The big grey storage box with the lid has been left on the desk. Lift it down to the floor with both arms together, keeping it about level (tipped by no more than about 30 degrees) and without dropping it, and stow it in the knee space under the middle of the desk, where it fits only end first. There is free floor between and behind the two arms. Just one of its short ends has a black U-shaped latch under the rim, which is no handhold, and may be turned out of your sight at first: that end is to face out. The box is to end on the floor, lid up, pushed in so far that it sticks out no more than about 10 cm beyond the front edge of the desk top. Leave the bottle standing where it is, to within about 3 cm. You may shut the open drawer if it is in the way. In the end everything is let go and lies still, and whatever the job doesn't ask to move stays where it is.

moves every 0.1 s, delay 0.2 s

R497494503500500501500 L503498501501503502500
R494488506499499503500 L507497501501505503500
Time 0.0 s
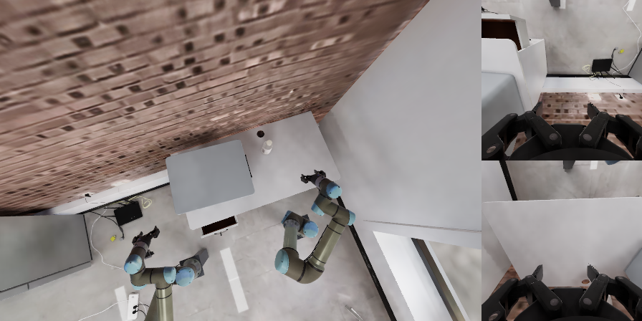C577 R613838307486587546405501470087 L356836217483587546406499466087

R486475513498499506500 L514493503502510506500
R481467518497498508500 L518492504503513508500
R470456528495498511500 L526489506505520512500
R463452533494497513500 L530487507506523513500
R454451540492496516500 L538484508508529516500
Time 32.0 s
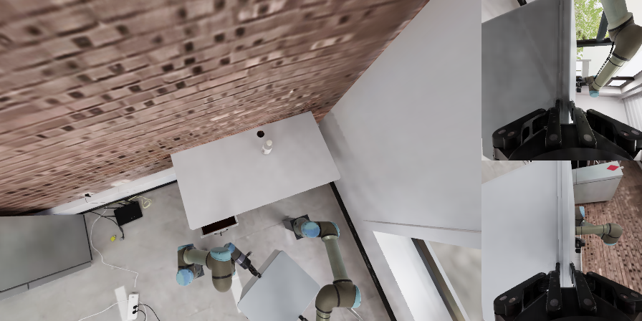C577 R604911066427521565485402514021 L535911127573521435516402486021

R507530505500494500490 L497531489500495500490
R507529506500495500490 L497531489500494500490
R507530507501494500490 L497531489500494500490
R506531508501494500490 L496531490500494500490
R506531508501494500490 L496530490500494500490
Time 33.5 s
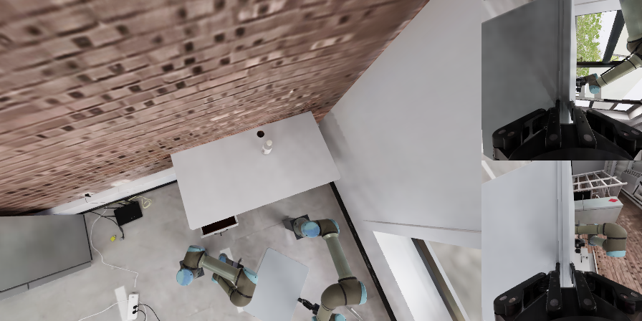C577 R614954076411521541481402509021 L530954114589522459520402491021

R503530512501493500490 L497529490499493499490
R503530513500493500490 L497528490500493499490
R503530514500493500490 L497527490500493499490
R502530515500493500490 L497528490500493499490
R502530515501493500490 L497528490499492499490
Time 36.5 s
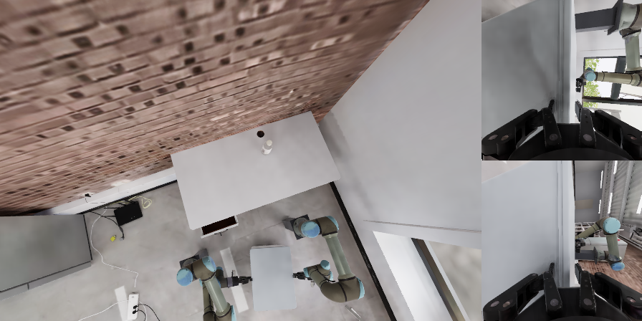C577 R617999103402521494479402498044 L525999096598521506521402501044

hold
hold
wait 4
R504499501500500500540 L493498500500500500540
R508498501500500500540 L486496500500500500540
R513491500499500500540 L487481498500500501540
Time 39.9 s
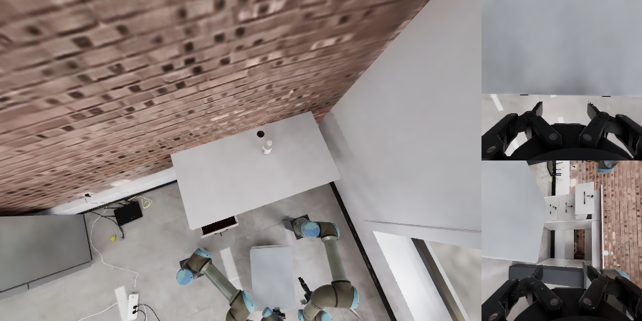C577 R620958114457521588491402518087 L576999026500599489600500506087

L500502501
L500502501
L500502501
L500502501
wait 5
L500500505
L500500510
L499499516
L501496517
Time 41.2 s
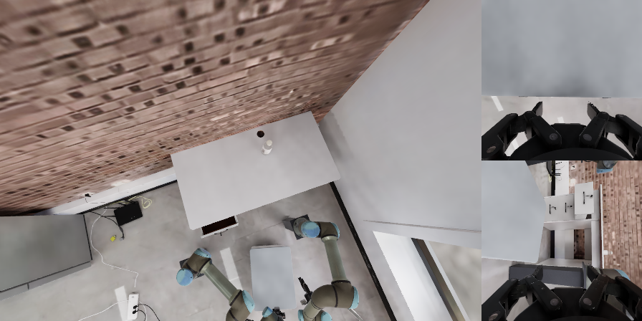C577 R620958114457521588491402519087 L576999027500599490600500506087

L501497519
L501497520500499500500
L501498528501498500500
L502497535
L502498546502498500500
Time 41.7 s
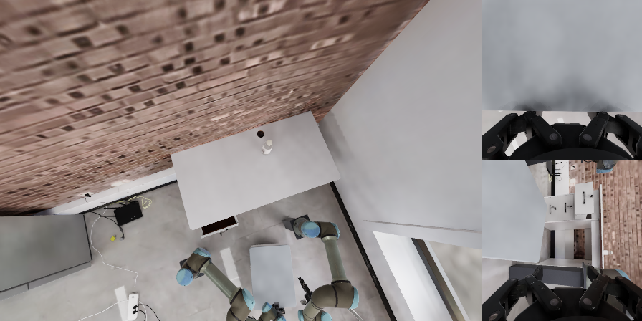C577 R620958114457521588491402519087 L575999036500599490600500507087

L502498552502498500500
L501498558503497500500
L501498559502497500500
L500498560502497500500
L499498560502497500500
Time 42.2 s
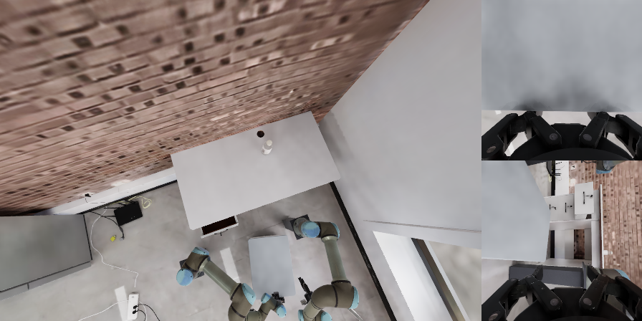C577 R620958114457521588491402519087 L576999058500600493599500510087

L499497560503498500500
L499497560502498500500
L498498560502498500500
L497498560502497500500
L496498559503497500500
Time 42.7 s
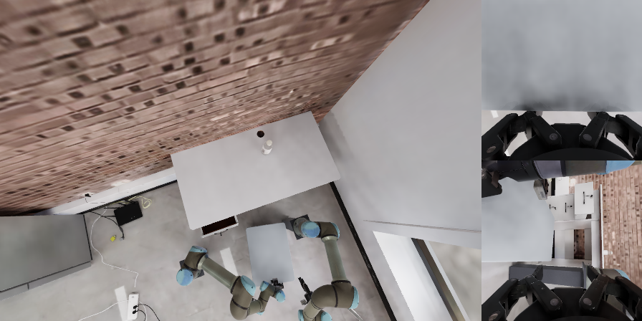C577 R620957114457521588491402519087 L575999086500600496599500514087

L496498560502497500500
L496498560502498500500
L495498560502498500500
L495498559503498500500
L494498560503497501500
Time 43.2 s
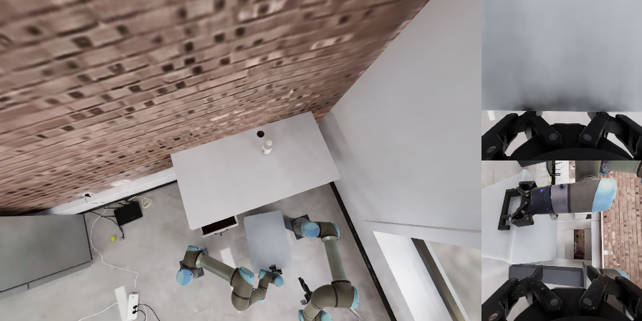C577 R620958114457521588491402519087 L573999113500600499598500518087

L494498560502498501500
L493498560502498500500
L492498560502498500500
L492498560503497500500
L491498560502498501500
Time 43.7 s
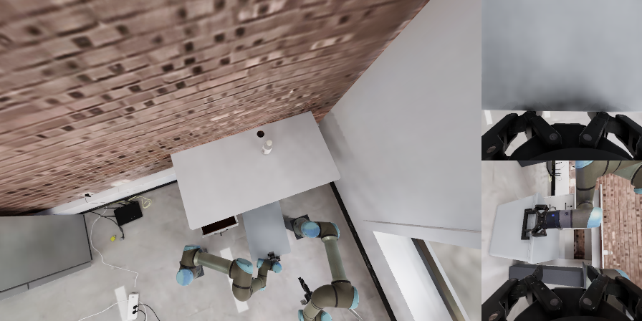C577 R620957114457521588491402519087 L569999140499600503598500522087

L490499560502498501500
L490498560502498500500
L490498559503498500500
L490498559503498500500
L490498559502498501500
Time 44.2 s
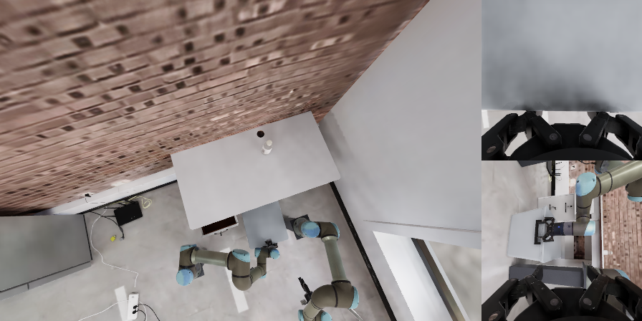C577 R620958114457521588491402519087 L565999168498600506597500525087

L489499559502498501500
L487500559502498501500
L486500559502498501500
L486500559502498501500
L486500559502498501500
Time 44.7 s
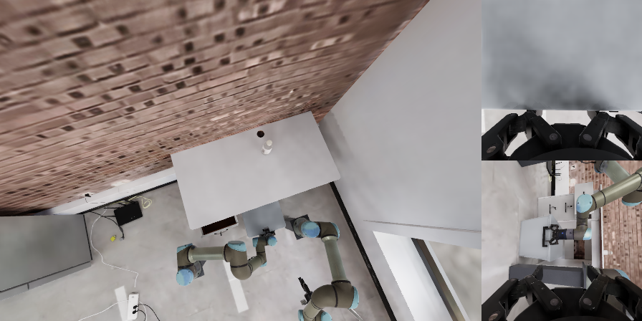C577 R620958114457521588491402519087 L560999194497599510596500528087

L486500559503498500500
L485500559503498500500
L485501558503498501500
L485500556
L486500552502499501500
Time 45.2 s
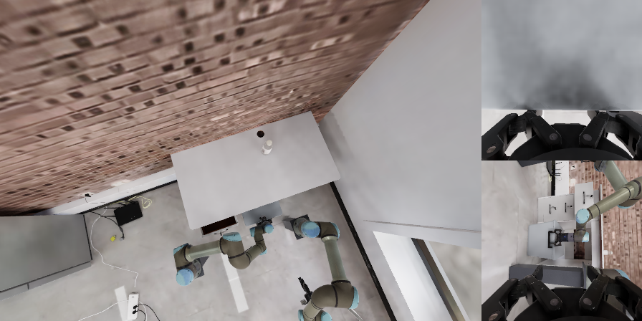C577 R620958114457521588491402519087 L554999221496599513595500531087

L488500543
L490500536501499501500
L492500525
L494500519
L497500508
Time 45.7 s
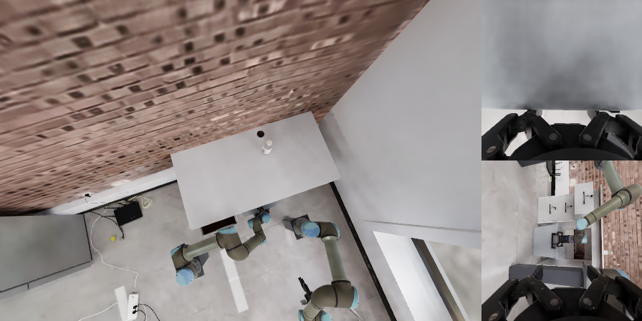C577 R620958114457521588491402519087 L548999242494599516595500532087

L498500504
hold
hold
L502499493
L504497487
L510489473
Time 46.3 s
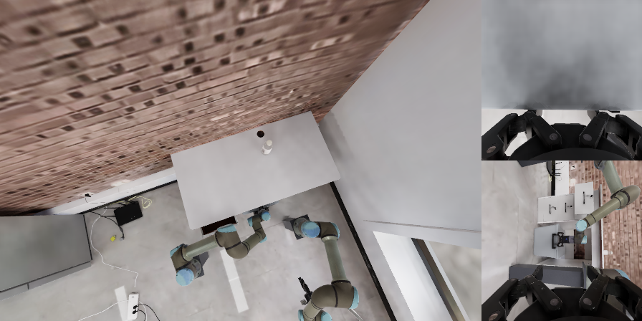C577 R620958114457521588491402519087 L547999245494599516595501532087

L514480466
L515472462
L513469465
L510474474
L508481482
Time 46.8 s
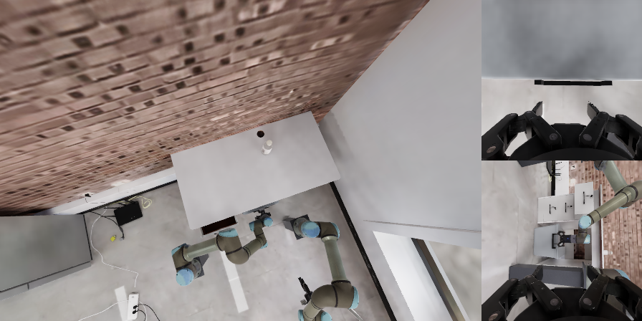C577 R620958114457521588491402519087 L551999233494599515595501533087

L505490492
L503494496
L501498499
L501498499
L502498499
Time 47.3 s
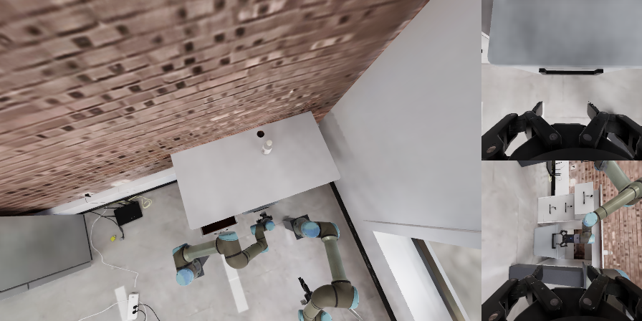C577 R620958114457521588491402519087 L553999227494599516595501532087

L502498499
L502498499
L501498499
L501498499
hold
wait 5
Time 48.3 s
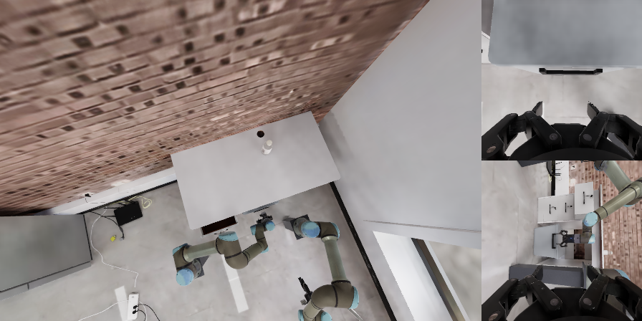C577 R620958114457521588491402519087 L553999227494599516595501532087

hold
hold
hold
hold
hold
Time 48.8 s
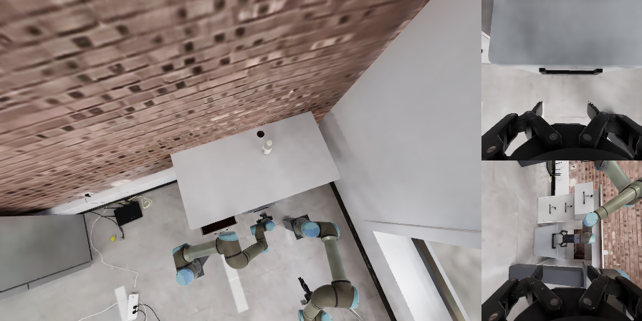C577 R620958114457521588491402519087 L554999227494599516595501532087

hold
hold
hold
hold
hold
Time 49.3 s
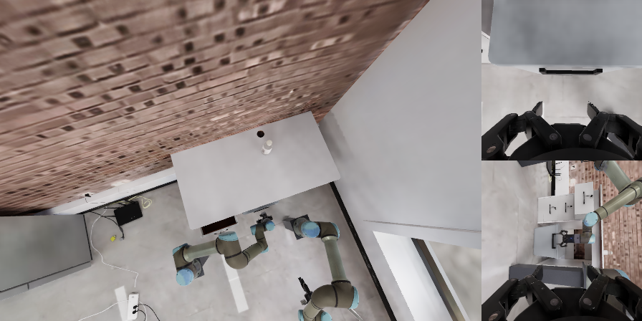C577 R620958114457521588491402519087 L554999227494599516595501532087

done
